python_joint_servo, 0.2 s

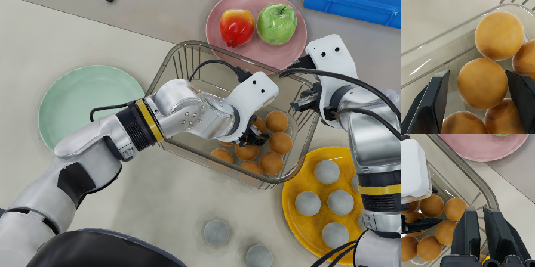R joints -72 -43 36 17 36 72 35, 397 -101 118, 43 40 -81, 67 -74 -1, 7. L joints -65 14 -42 33 -69 58 15, 365 -42 18, 40 -42 -82, -56 -82 15, 51. Camera 68 -43 695, 35 12 -93, 33 -94 0
right.servo_j([-1.257, -0.756, 0.625, 0.303, 0.634, 1.263, 0.608])
right.gripper.move(0.007)
left.servo_j([-1.134, 0.241, -0.735, 0.577, -1.209, 1.019, 0.258])
left.gripper.move(0.051)

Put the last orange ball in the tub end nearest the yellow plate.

right.gripper.move(0.000)
left.servo_j([-1.132, 0.240, -0.724, 0.569, -1.215, 1.022, 0.275])
left.gripper.move(0.052)
